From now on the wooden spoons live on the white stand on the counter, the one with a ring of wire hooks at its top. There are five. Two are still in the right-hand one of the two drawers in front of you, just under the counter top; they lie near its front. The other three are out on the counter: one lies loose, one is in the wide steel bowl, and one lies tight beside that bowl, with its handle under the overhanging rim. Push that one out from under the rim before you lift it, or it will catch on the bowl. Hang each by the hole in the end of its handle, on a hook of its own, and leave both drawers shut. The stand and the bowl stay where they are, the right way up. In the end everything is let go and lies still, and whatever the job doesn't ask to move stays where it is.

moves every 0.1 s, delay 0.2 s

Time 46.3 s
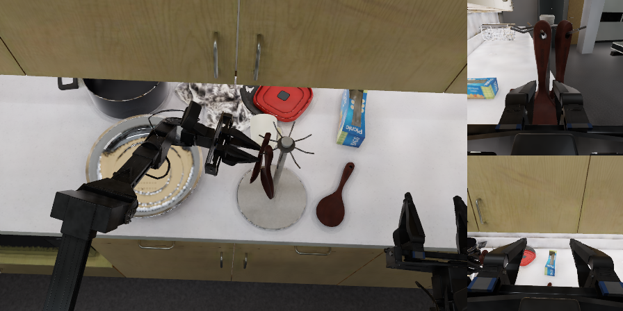C562 R577640309507493600600497493066 L518702357597500476476499403026

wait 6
R500502502499500500494 L492499502
R500505503497500501494 L485498504
R500517510491500502500 L473496507500499503500
R500528517485500504500 L462495511501498505500
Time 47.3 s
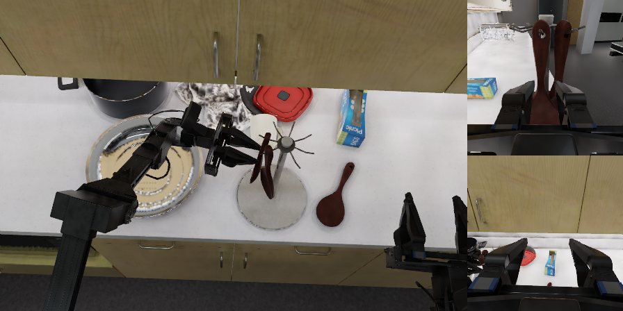C562 R577641309507494600600497493062 L518702356597500475475498403029

R500539524479500506500 L455490509501497507500
R500545528475500507500 L452485505502495508500
R499549530473501507500 L454483497502492509500
R500550530473501507500 L455485492502490509500
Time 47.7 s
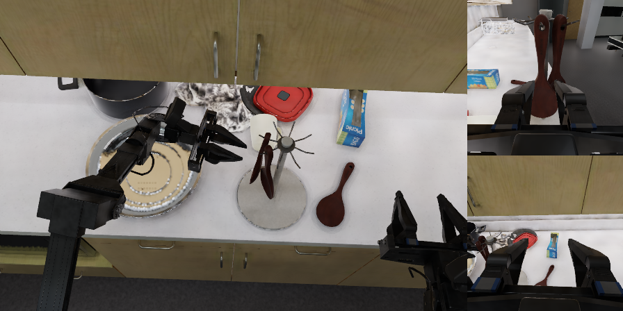C562 R578653315507514599600502493060 L507702358597506476476497403029

R499550530473502507500 L457486488503489509500
R499551531473503508500 L456488487502489509500
R499552532473504507500 L470491492501492506500
R499553533473505506500 L484495496500496503500
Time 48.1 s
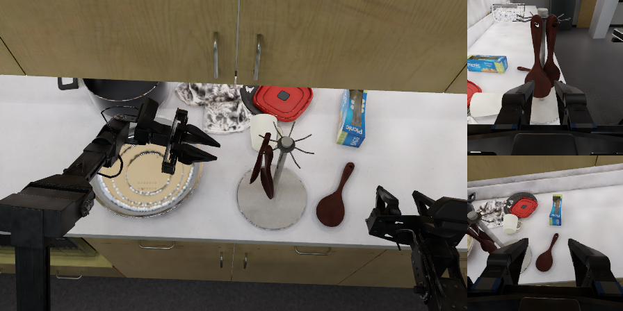C562 R578673325506548587599508489060 L492699356598516487487498401029

R499554534473505505500 L494497497
R498555535474505504500 L498497497
R498556536476505504500 L498496498
R497556537477506503500 L498496499
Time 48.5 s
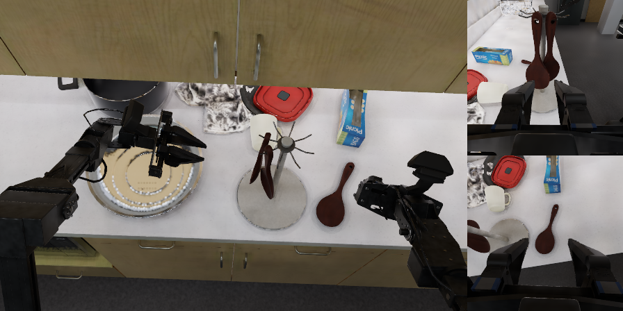C562 R579695335506576565597512478060 L487698355598520492492497400029

R497554536480506502500 L498498499
R496551536482506502500 L499498500
R496546534485506501500
R496542531487506500500
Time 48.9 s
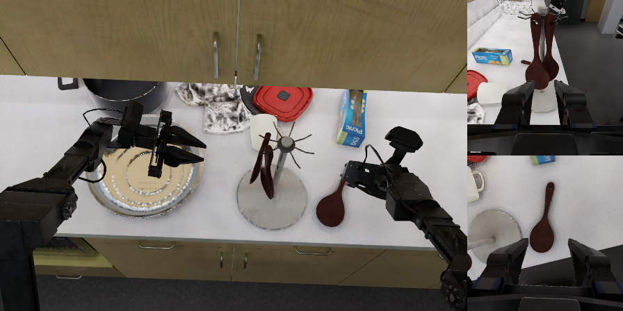C562 R580718347506592538594508467060 L487697355598520492492498400029

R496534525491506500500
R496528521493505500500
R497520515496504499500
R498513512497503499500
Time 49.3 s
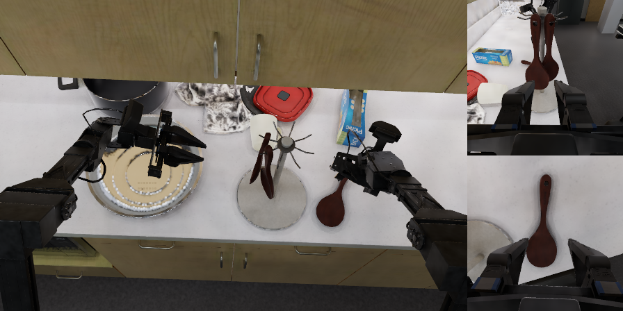C562 R580737354507598520591502458060 L487697355598520492492498400029

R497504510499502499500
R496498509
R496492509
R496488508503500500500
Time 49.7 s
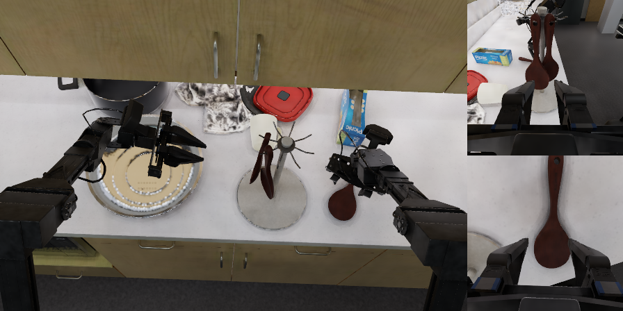C562 R580746356508599513589499454060 L487697355598520492492498400029

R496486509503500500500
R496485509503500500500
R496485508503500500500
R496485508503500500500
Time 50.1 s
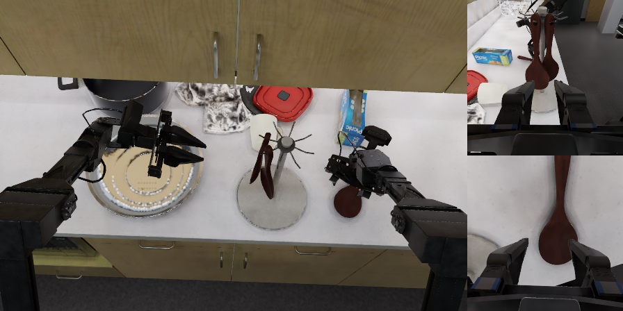C562 R580748356508599512589498454060 L487697355598520492492498400029

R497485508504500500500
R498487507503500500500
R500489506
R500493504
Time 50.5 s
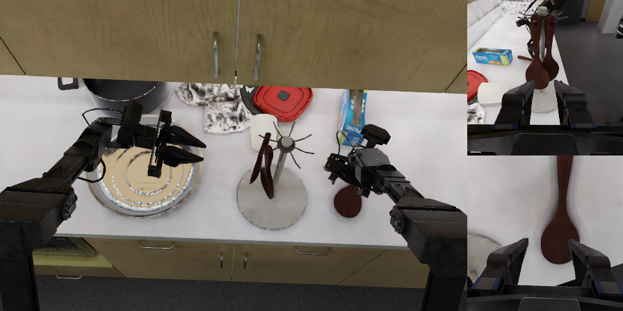C562 R580746357508599513589498454060 L487697355598520492492498400029

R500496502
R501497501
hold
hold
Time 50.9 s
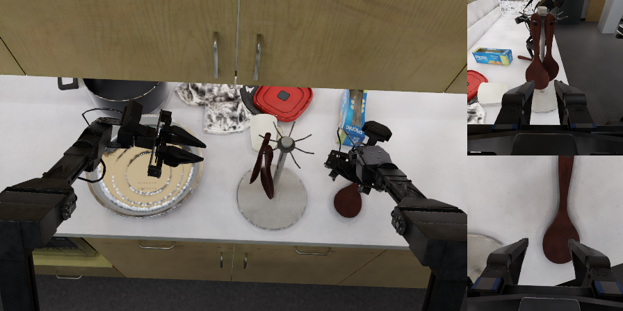C562 R580744358509599514589499454060 L487697355598520492492498400029

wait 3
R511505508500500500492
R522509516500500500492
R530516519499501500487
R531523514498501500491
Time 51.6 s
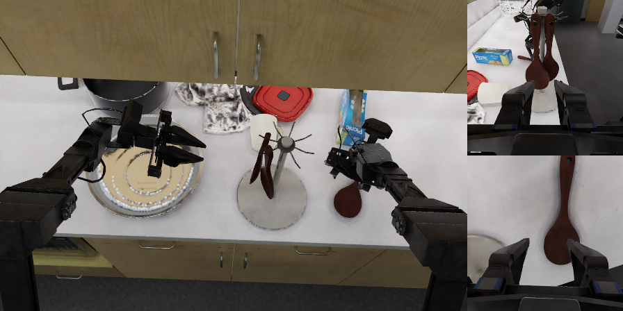C562 R580743360508598516589500455055 L487697355598520492492498400029

R524522509498501500495
R515523504498501500485
R508525501498500500485
R505526500498500500491
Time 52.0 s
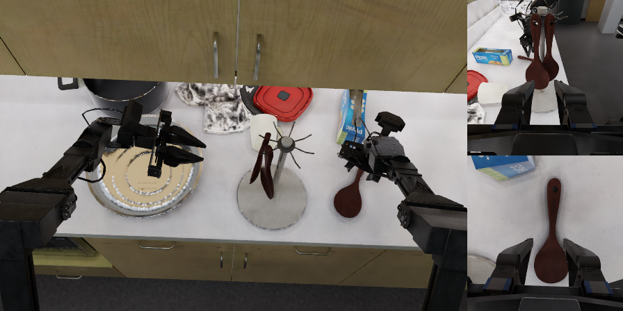C562 R590746366509598517589500454042 L487697355598520492492498400029

R504524499
R504519498
R504517497
R506518497
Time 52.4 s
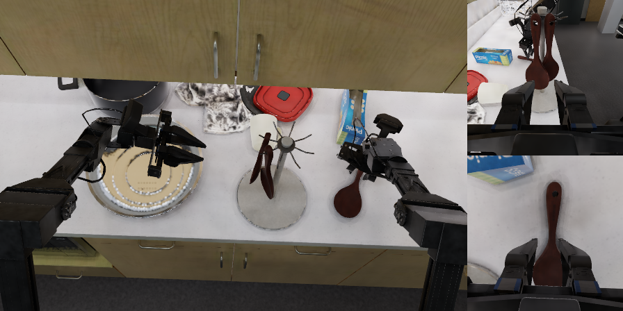C562 R590750368509598517589500454031 L487697355598520492492498400029

R505520497
R505519497
R505519496
R503516496
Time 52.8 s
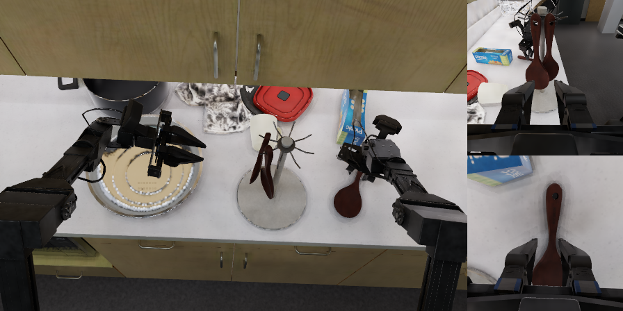C562 R591753368509598517589500454031 L487697355598520492492498400029

R503513495
R503511495
R504512495
R503512495
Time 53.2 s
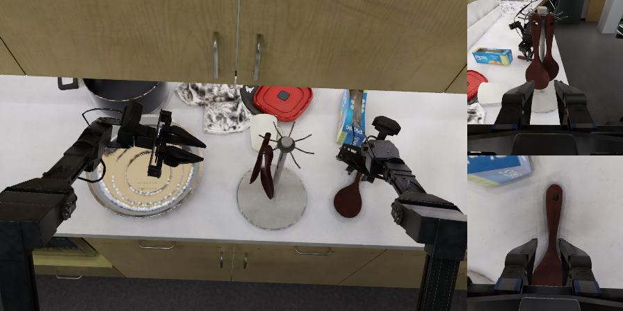C562 R591754369509598517589500454031 L487697355598520492492498400029

R503512495
R504508496
R502505497
R501503498
R501502499
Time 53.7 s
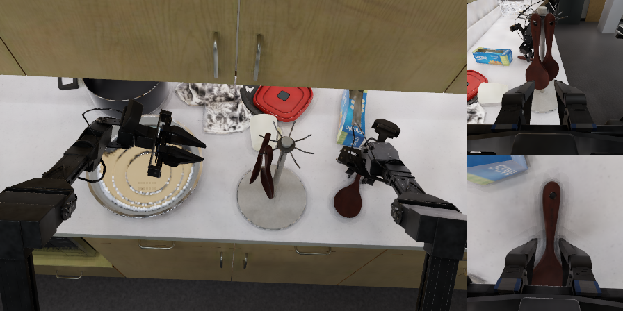C562 R591757368509598515589499454031 L487697355598520492492498400029

hold
hold
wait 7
R500500499500500500489
R500501499499500500489
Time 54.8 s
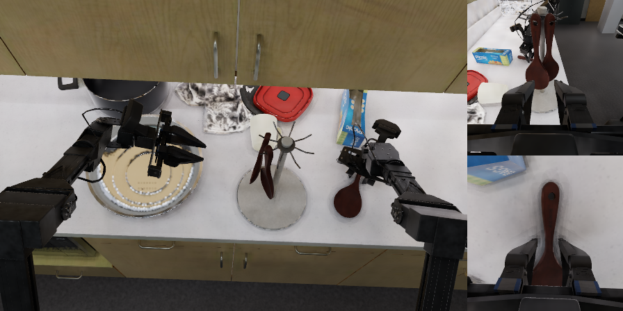C562 R592757368509598515589499454031 L487697355598520492492498400029

R499501499500500500474
R498500500500500500479
R497500500500499500489
R498500500500500501489
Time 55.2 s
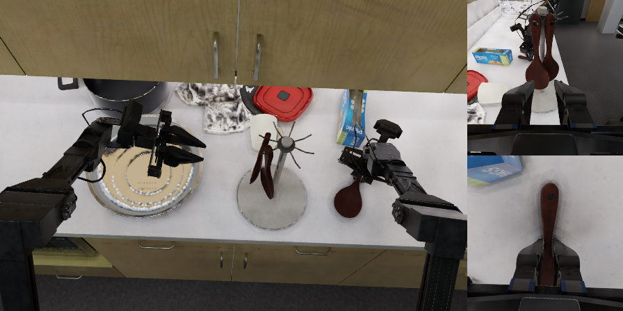C562 R593757367509598515588499453012 L487697355598520492492498400029

R497500500500500501489
R497501499
R498501499
R497500500
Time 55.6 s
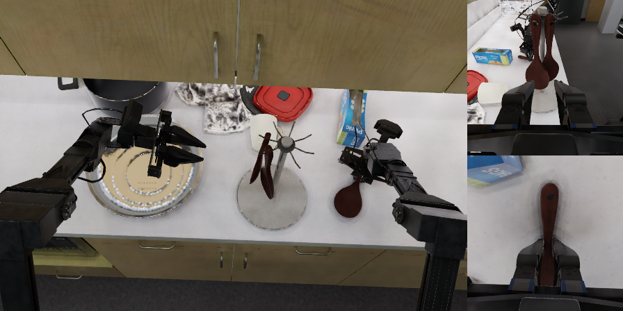C562 R593757367509598515588499453012 L487697355598520492492498400029

R497500499
R498500500
R498500500
R497500500
hold
R498501499
R497500499
R497500500
R497500500
R497500500
hold
R497500500
R497500500
R497500500
R498500499
R497500500
R497497499
R497493499
R497477493502500500490
R496459489504500501490
R491441478509501504490
R487432469514501507490
R482440455518503508490
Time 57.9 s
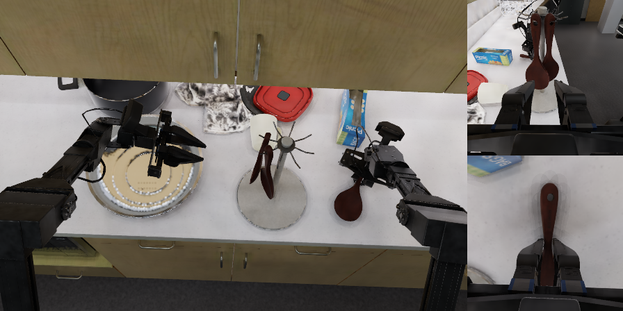C562 R591752363507598516588501453012 L487697355598520492492498400029

R480452443520506508490
R478461437521506505490
R475464435522506501490
R467465438523502496490
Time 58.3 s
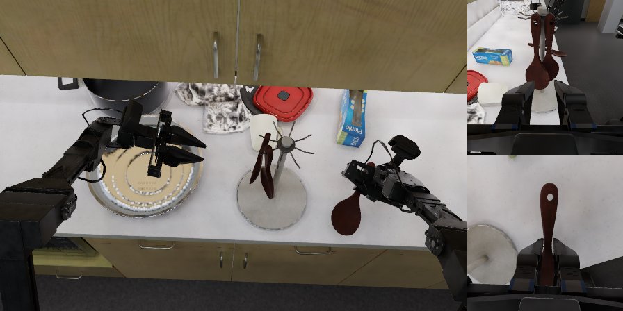C562 R583734348500593536586519452012 L487697355598520492492498400029

R462467440523498492490
R456469446523493489490
R453470453523490487490
R450472465522488485490
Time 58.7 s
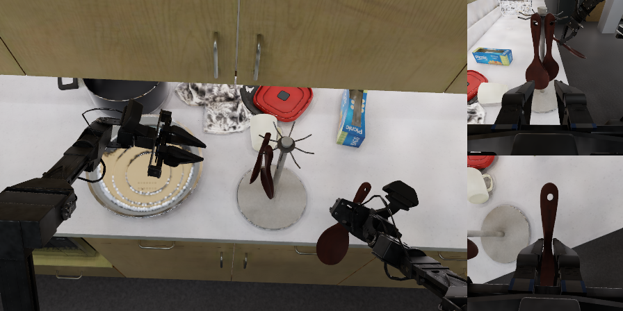C562 R570722328504580560587526459012 L487697355598520492492498400029

R448475473521486484490
R442476483522487484490
R438475490522488484490
R436477495522493484490
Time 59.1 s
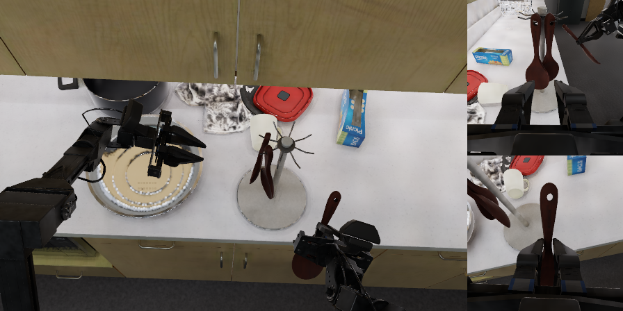C562 R550711319505559581596518480012 L487697355598520492492498400029

R435477501523498486490
R448481508521506489490
R461484515519512491490
R481491521514515494490
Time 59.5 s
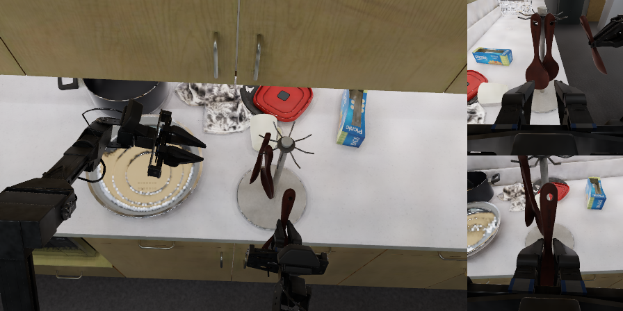C562 R527702319507534594600503491012 L487697355598520492492498400029

R492495523511516496490
R500497521508513498490
R505499519506511498490
R506500515504508499490
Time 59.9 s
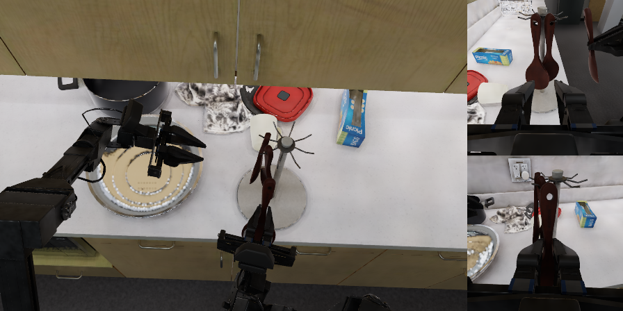C562 R520698325524517595597499476012 L487697355598520492492498400029

R505501511503506499490
R503501506501503499490
R502500505
R501500503
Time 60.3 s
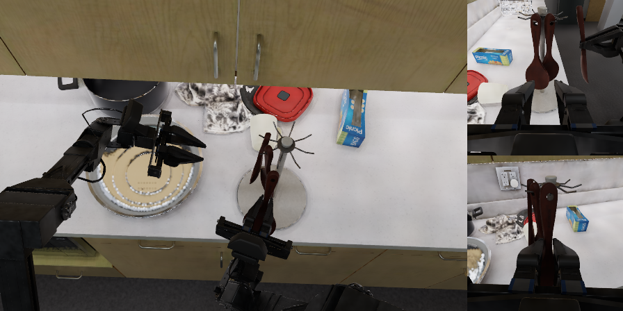C562 R521698330533513593594500466012 L487697355598520492492498400029

R501500503
R501501503
R500500502
R500501502
hold
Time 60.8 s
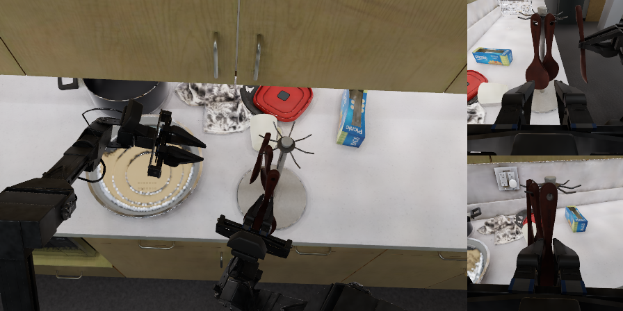C562 R522698330534513593594499466012 L487697355598520492492498400029

hold
hold
hold
R502500503
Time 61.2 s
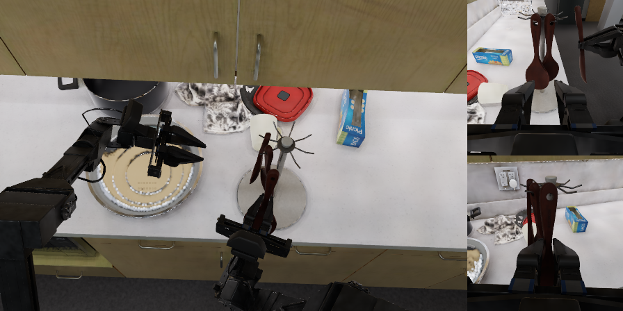C562 R522698331534512593594499466012 L487697355598520492492498400029

R503500506
R503501505
R503501506
R503501506
R502501506
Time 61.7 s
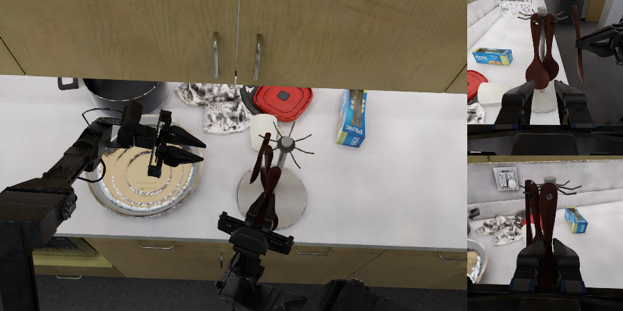C562 R523698332534512593594499466012 L487697355598520492492498400029

R501501503
hold
hold
hold
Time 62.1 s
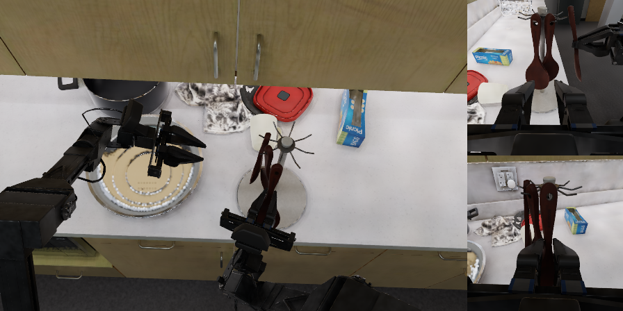C562 R524698334534512593594498466012 L487697355598520492492498400029

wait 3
R499500501
R500501502
R500502503
R500501504
R501501504
R503501505
R502501503
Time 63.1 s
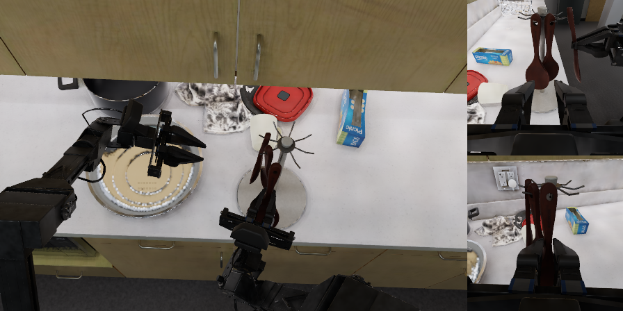C562 R523699335534512593594498466012 L487697355598520492492498400029

R501501502
hold
hold
R502501504502501500490
